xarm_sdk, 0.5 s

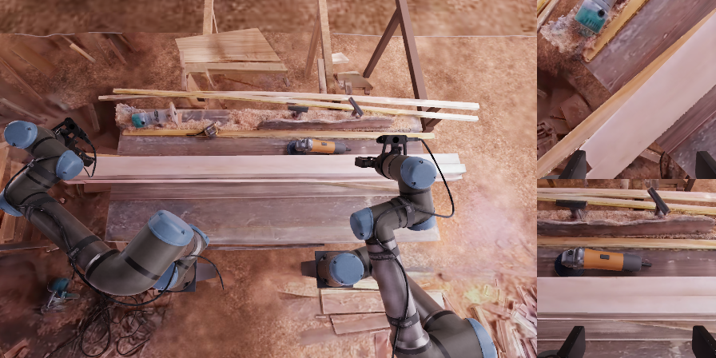R 367 -419 426, 48 -1 -88, 0 -100 1, 87. L 447 636 344, 24 3 -97, -70 -69 -20, 88. Camera 9 -29 1357, 30 -3 -95, -2 -100 2
right.set_servo_cartesian([366.9, -418.5, 425.8, 179.5, -28.8, 0.0])
right.set_gripper_position(849)
left.set_servo_cartesian([446.8, 636.4, 343.9, -168.6, -8.5, -47.1])
left.set_gripper_position(850)

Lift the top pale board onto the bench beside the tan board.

left.set_servo_cartesian([454.7, 756.3, 258.9, -173.9, -0.8, -70.9])
